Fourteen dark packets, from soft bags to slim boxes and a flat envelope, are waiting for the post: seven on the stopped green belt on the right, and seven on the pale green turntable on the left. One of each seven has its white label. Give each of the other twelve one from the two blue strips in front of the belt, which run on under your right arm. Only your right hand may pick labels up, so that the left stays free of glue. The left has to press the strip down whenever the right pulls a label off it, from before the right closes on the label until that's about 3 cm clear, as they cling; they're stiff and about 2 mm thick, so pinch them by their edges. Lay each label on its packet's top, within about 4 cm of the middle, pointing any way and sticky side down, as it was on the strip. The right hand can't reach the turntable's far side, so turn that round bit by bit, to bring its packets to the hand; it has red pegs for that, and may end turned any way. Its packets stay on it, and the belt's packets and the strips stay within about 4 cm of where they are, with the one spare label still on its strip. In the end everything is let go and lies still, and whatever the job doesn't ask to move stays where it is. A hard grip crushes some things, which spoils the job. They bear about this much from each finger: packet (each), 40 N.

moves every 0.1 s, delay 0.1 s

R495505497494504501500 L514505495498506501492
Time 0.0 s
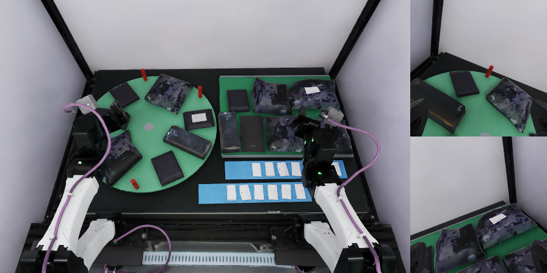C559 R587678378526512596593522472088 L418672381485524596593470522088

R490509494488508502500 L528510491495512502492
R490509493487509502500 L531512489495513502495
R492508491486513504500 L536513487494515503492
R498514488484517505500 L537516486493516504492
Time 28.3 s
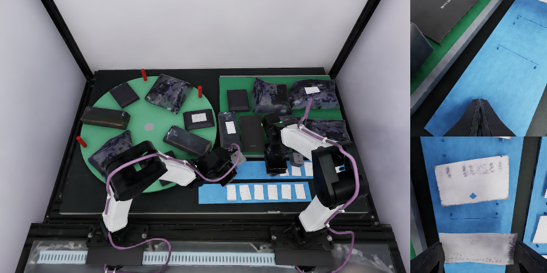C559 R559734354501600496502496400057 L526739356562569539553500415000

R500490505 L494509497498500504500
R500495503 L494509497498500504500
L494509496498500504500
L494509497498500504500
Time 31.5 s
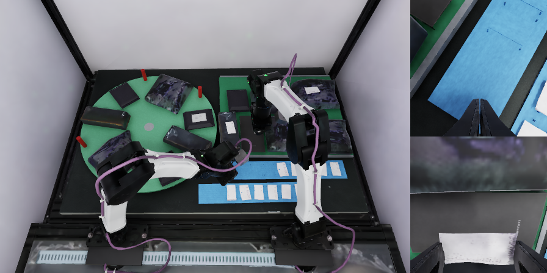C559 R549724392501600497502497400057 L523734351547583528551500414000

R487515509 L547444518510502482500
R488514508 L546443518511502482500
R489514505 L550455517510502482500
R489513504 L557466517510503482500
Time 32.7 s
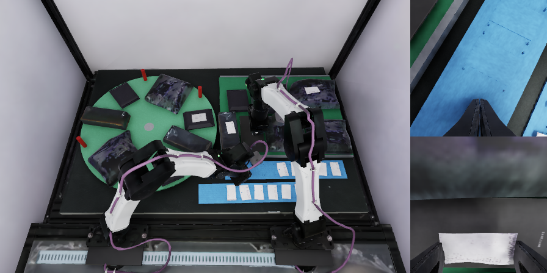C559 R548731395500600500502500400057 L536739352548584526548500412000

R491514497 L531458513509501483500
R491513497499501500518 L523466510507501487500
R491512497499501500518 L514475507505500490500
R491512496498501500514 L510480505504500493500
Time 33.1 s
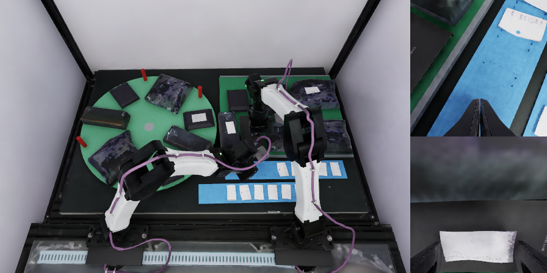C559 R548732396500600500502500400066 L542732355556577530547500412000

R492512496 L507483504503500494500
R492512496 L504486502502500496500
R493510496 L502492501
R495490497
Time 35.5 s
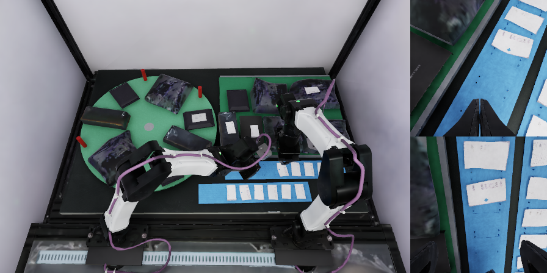C559 R567718359501600494499494400069 L545727355561573531546500411000

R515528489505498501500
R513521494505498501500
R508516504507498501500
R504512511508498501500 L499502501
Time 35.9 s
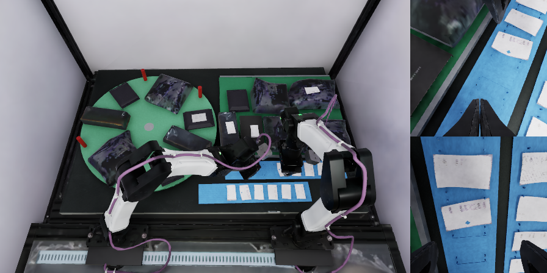C559 R570728353501600492500492400069 L545726356562572532546500411000

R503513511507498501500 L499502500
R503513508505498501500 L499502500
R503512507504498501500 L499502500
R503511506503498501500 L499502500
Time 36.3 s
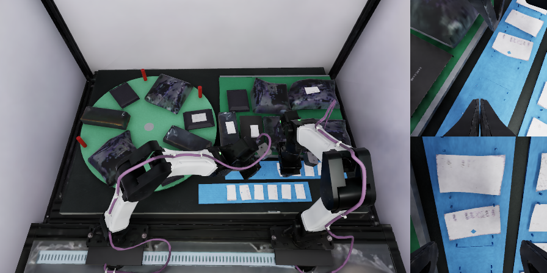C559 R570732354501600497500497400069 L545726356562572532546500411000

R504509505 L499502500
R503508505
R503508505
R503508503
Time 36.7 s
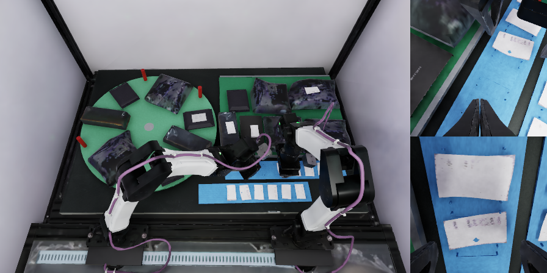C559 R570736355500600498501498400069 L545727356562572532546500411000

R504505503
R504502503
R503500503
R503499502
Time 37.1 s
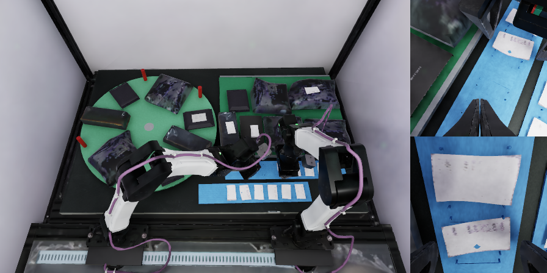C559 R570737355500600498501498400069 L545727356562572532546500411000

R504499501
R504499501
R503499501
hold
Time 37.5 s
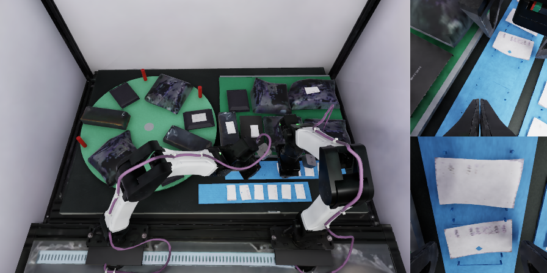C559 R571737355500600499501499400069 L545727356562572532546500411000

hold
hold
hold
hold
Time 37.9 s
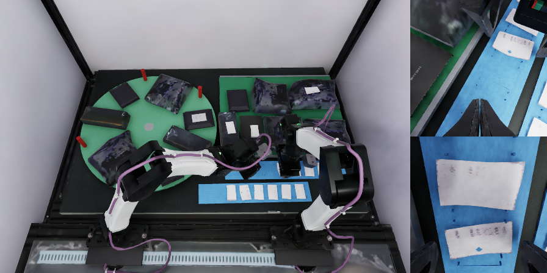C559 R571737355500600498502499400069 L545727356562572532546500411000

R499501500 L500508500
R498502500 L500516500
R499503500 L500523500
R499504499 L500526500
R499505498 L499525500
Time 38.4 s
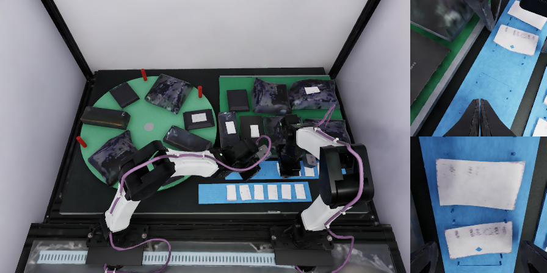C559 R571738355500600499502499400069 L545731356560573531546500411000

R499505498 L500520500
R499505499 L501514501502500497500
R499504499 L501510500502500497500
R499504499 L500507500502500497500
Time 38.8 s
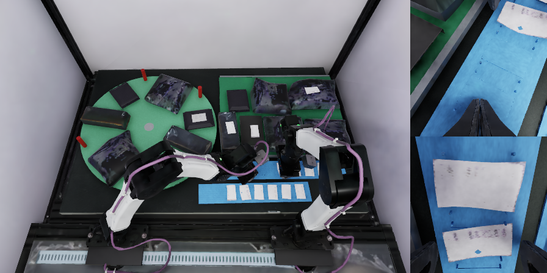C559 R571738355500600499502499400069 L544738355560574531546500411000

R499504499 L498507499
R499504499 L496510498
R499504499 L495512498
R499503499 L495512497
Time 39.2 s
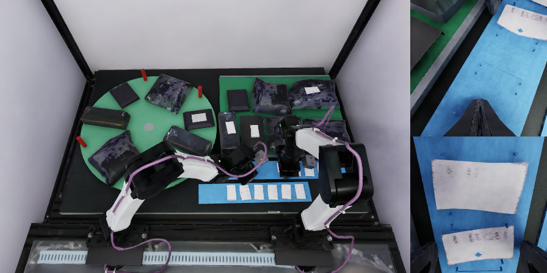C559 R571739355500600498502498400069 L545739355562571532546500411000

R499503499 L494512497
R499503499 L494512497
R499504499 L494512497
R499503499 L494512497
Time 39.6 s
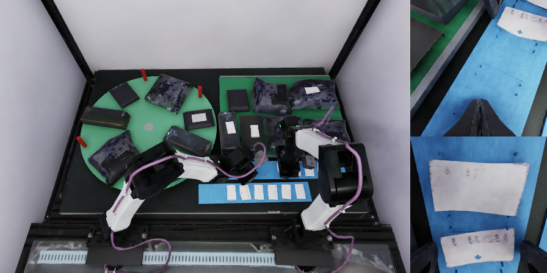C559 R571740355500600499502499400069 L545739355563570533546500411000

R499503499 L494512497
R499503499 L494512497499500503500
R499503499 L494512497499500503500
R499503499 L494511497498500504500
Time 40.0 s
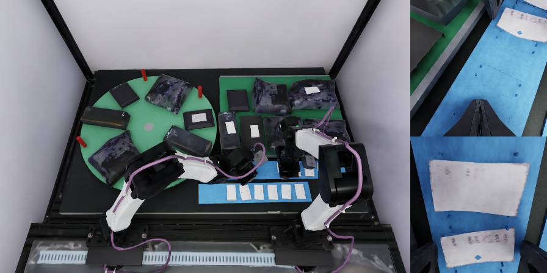C559 R571740355500600499502499400069 L545739355564569533546500411000

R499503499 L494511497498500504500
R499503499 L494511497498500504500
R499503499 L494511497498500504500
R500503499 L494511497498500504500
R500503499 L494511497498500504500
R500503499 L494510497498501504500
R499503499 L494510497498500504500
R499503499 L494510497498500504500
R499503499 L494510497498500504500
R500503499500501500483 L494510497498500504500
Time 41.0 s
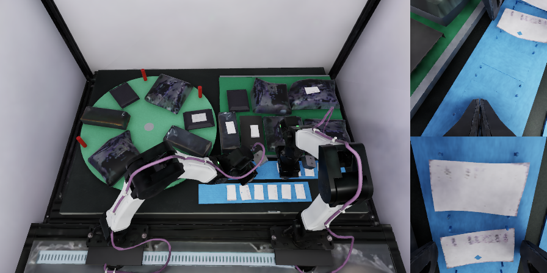C559 R571740355500600499502499400069 L545739356564569533546500411000

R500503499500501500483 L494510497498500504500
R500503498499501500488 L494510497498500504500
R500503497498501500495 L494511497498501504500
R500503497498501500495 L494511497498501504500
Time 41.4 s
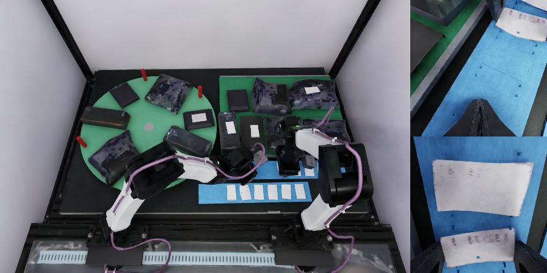C559 R571740355500600500502500400057 L545739356564569533546500411000

R500503497498501500495 L494510497498500504500
R500500498498500500505 L494510497498500504500
R502498499 L494510497498500504500
R502495498 L494510497498500504500
R501492499 L494510497498500504500
R501478500 L494510497498501504500
R501464500 L494510497498501504500
R501465500 L494510497498500504500
R501471500 L494510497498500504500
R501480497 L494510497498500504500
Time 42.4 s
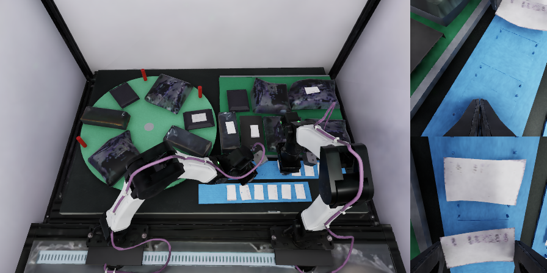C559 R571735356500600498502498400057 L545739356564569533546500411000

R502486497 L494511497498500504500
R501486500 L494510497498500504500
R501487502 L494511497498500504500
R501490504 L494510497498500504500
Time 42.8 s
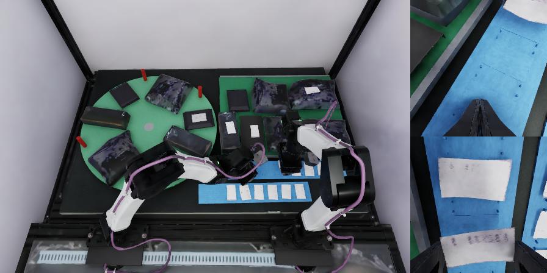C559 R571733355500600497502497400057 L545739356564569533546500411000

R501496502 L494510497498501504500
L494510497498501504500
L494510497498500504500
L494511497498500504500
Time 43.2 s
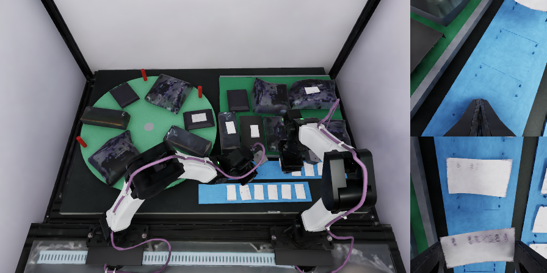C559 R571731355500600498502498400057 L545739356564569533546500411000

L494510497498500504500
L494510497498500504500
R501481505 L494510497498500504500
R502460510 L494510497498500504500
R504448523 L494511497498500504500
R506447530 L494510497498501504500
R507467531496500499500 L494510497498501504500
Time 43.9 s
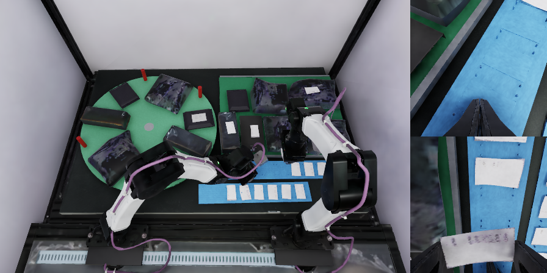C559 R572718363499600504502504400057 L545739356564569533546500411000

R508488529493500499500 L494510497498500504500
R507502525492499499500 L494511497498500504500
R508507528493499499500 L494510497498500504500
R508508534496499499500 L494510497498500504500
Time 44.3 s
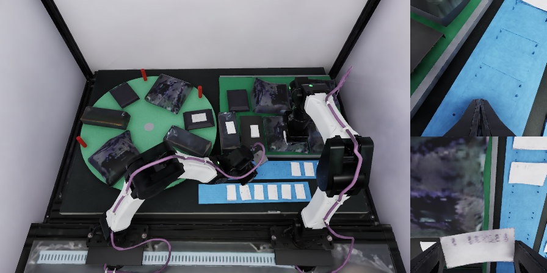C559 R574712375499600502501502400057 L545739356564569533546500411000

R507509533497499499500 L494510497498500504500
R507517532497499500500 L494510497498500504500
R507523530497499500500 L494510497498501504500
R507527532 L494510497498501504500
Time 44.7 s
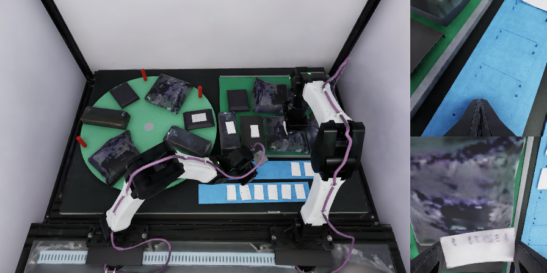C559 R575713385499600501502501400057 L545739356564569533546500411000

R504527522 L494510497498500504500
R502526512 L494510497498500504500
R500521505 L494510497498500504500
R500519503 L494510497498500504500
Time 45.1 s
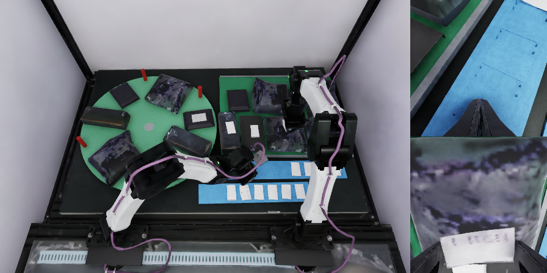C559 R577721392499600498502498400057 L545739356564569533546500411000

R499518502 L494510497498500504500
R499516502 L494510497498500504500
R500514502 L494511497498501504500
R500514501 L494510497498501504500
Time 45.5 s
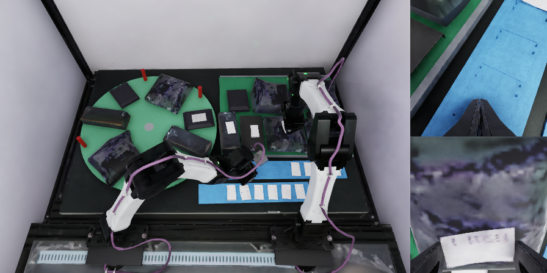C559 R577723392499600499502499400057 L545739356564569533546500411000

R499513500499500500518 L494510497498500504500
R499512499498500500518 L494511496498500504500
R500511499498500500514 L494510497498500504500
R500511499 L494510497498500504500
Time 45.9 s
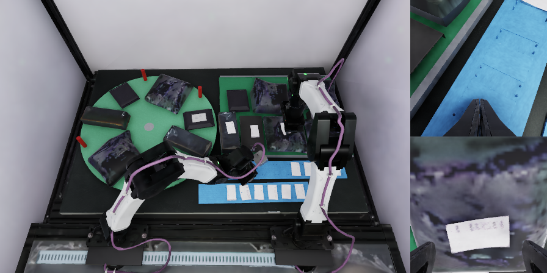C559 R577724393499600499502499400073 L545739356564569533546500411000

R500511500 L494510497498500504500
R499510500 L494510497498500504500
R499483500 L494510497498501504500
R499455499 L494511497498501504500
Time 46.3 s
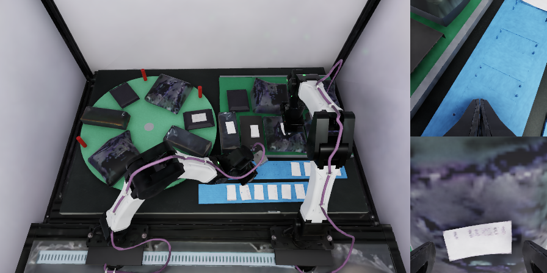C559 R577726393499600498502498400073 L545739356564569533546500411000

R502441483501500499494 L494511497498500504500
R505439462500501499494 L494511496498500504500
R507458440497501500494 L494510497498500504500
R509467436 L494510497498500504500
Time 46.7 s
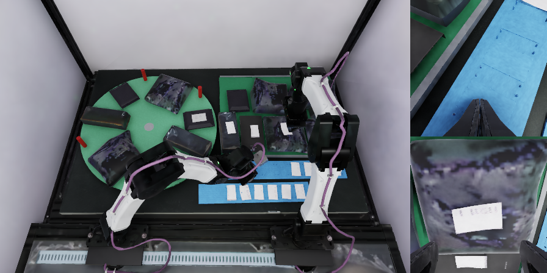C559 R578715390499600499502499400068 L545739356564569533546500411000

R508477449 L494510497498501504500
R507488454 L494511497498500504500
R506494457 L494510497498500504500
R506497458 L494510497498500504500
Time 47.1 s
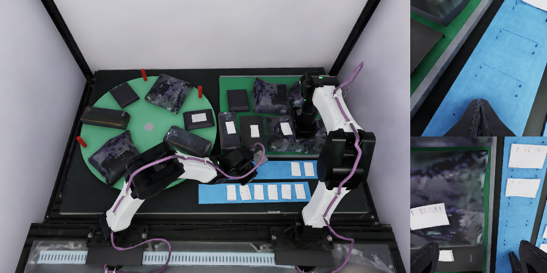C559 R580710373499600496501496400067 L545739356564569533546500411000

R506503465504499499500 L494510497498500504500
R505512472506499499500 L494510497498500504500
R505518476505499499500 L494511497498500504500
R505525485505499499500 L494510497498501504500
